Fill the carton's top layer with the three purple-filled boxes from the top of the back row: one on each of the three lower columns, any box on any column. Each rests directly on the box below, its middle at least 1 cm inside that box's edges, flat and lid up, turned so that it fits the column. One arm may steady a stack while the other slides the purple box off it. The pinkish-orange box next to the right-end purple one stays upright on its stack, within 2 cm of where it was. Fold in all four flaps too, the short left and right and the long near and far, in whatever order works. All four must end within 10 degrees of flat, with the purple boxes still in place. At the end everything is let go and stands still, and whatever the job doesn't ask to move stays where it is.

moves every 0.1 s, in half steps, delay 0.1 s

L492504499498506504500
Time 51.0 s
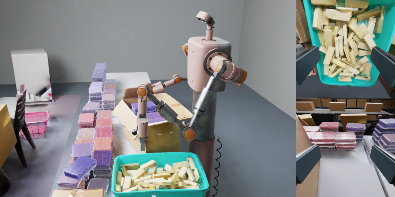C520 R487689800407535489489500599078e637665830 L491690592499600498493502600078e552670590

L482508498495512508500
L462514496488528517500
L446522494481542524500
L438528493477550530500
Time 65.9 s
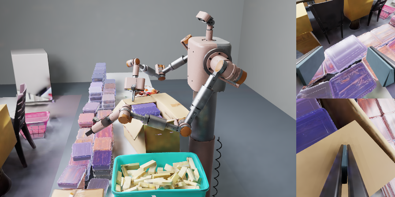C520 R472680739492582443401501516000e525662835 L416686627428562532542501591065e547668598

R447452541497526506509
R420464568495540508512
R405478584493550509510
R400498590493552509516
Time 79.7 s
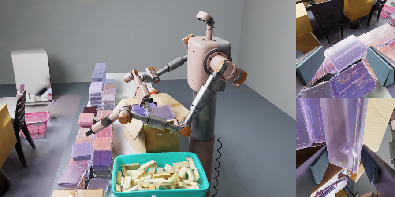C520 R501680672531567432523426437044e513657791 L416686627428562532542501591065e547668598

R502536500
R500534502
R502534504
R502534502
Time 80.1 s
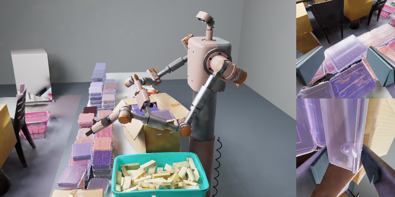C520 R501686672531567432524425438044e515660792 L416686627428562532542501591065e547668598

R500520502
R502506500
hold
hold
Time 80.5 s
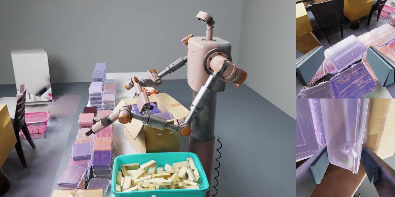C520 R501689673531567432523426437044e516661792 L416686627428562532542501591065e547668598

R503504492
R506508485
R508510485500500500514
R507510487
R505510488500500500511
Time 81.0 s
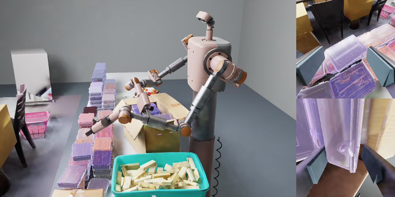C520 R502690670530566432523425438058e517661790 L416686627428562532542501591065e547668598

R505510488
R505510492500500500516
R504508496500500500515
R497504512
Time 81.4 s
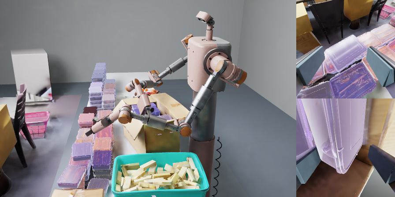C520 R502691668530566432522425437076e517661790 L416686627428562532542501591065e547668598

R491500523
R491498529
R493498531
R517500530
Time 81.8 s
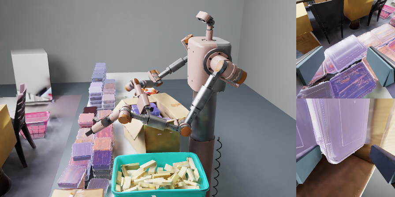C520 R501691673530566432522425437076e518663793 L416686627428562532542501591065e547668598

R541500531
R559502530
R565504531
R549502513
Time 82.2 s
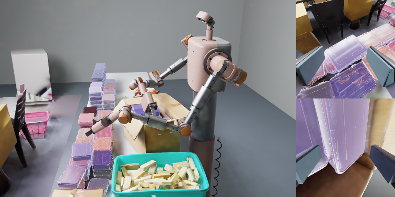C520 R511691679530566431522425438076e521666799 L416686627428562532542501591065e547668598

R532502497
R518502484
R514500477
R508500485
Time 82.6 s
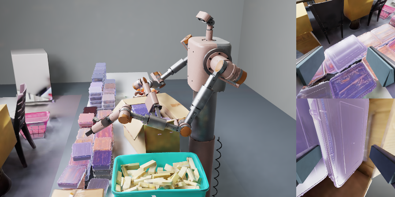C520 R516691677530566432522425438076e523668800 L416686627428562532542501591065e547668598

R504502496
hold
hold
R495492510 L498510504502500502500
R492482519 L495518506
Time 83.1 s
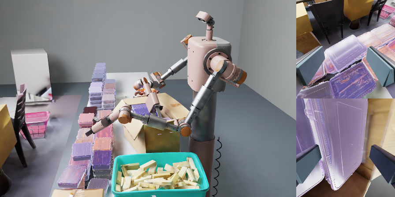C520 R516691677530566432523425438076e522667799 L416686626428561532542502591065e548669598

R492442519 L488544515505500509500
R492406515 L481566524506500515500
R492406535500502496495 L483582528509498513500
R494422560503508490495 L481582528509498513500
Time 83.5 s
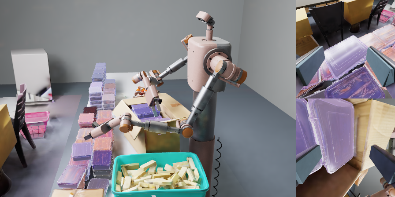C520 R515676682531566432520425437073e519664803 L412697630422553534541503591065e551671600

R492454596506514481488 L488560519507500509500e507504487
R489476620507518477489e524516579 L495538510e503498476
R486490631509520473486e535518588 L498518504
R486490631509520473489
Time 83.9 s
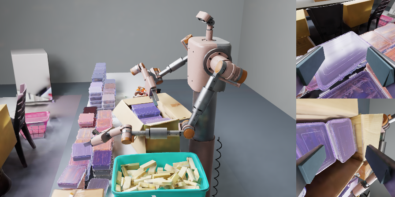C520 R513669704534564431500427432055e521664816 L410706633421549535541501591065e552672599

R484492631509520473485
R480496631507520471488
R474500630507520471486 Le502498484
R472504628509520473489 Le502498482
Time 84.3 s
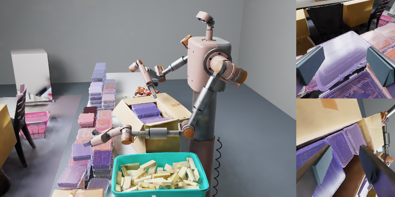C520 R510667730538561430475434429035e528664833 L410706633421549536541500591065e552672599

R467508625509520473486
R463512625509520473489e536490562
R459516622509522471487e534490554
R461518619509522471489
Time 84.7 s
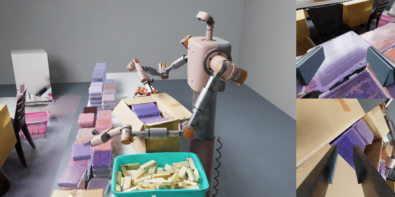C520 R503669754539557428453445431016e534662847 L410706633421549536541501591065e552671597

R472522608509520471490
R484526597507520473493
R503536589509522469492 Le502498484
R519544585512524465495 Le502498484
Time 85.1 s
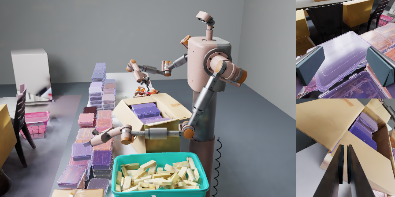C520 R499674774540554426433462436000e543659857 L410706633421549536541500591065e552671597

R553556568512526461500
R579566555512530459500
R588568542510526461500
R585562533510522465500e599502531
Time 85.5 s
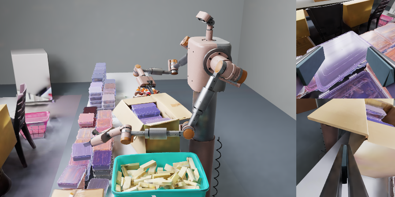C520 R512686786540548422414489449000e558659866 L410706633421549536541501591065e551671596

R558542520507516477500e569502515
R535524512503508486500
R515510506503504494500
R506504503
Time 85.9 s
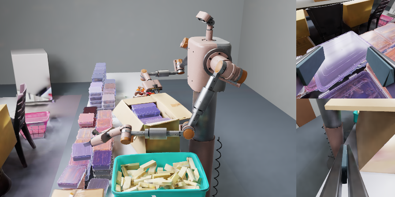C520 R521692789539546421410501456000e569659869 L410706633421549536541501591065e551671595

hold
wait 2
L485510506
L470520513
L462528520
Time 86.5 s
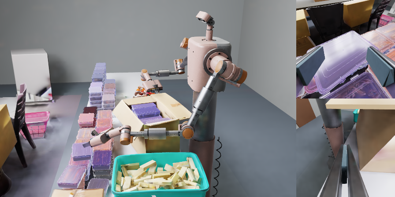C520 R521692789539547421410501456000e569659869 L407709634420549535541501591065e549669596

L459532522
L474530513
L489526507
L498524502
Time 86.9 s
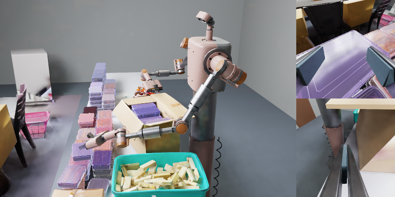C520 R521692789539547421410501456000e569659869 L402714636420549535541502591065e543665599

L500526502e495496493
L516516500e514508479
L534510498
L547506495
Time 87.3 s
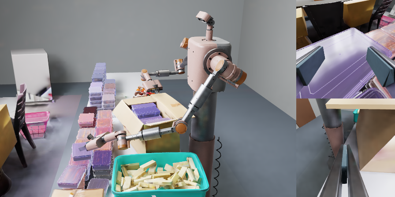C520 R521692789539547421410501456000e569659869 L404715637420548535540500591065e545666597

L553506496
L553508494
L553508492
L550508487
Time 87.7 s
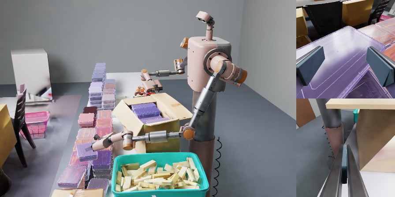C520 R521692789539547421410501456000e569659869 L414715636420548536541501591065e554672594

L544508481
L539508474
L533508471
L528508465
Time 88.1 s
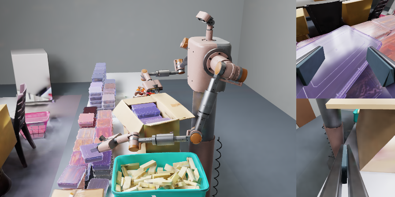C520 R521692789539547421410501456000e569659869 L421716632420547536541501591065e562675590

L525508458
L521508454
L517508450
L516506447
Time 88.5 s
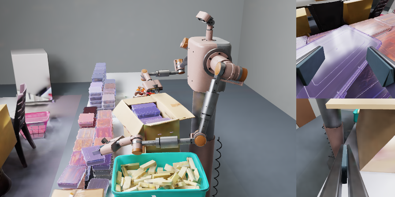C520 R521692789539547421410501456000e569659869 L424716623420547536542501591065e566676584

L516508445
L515508451
L513506457e512490465
L509496475e507492471
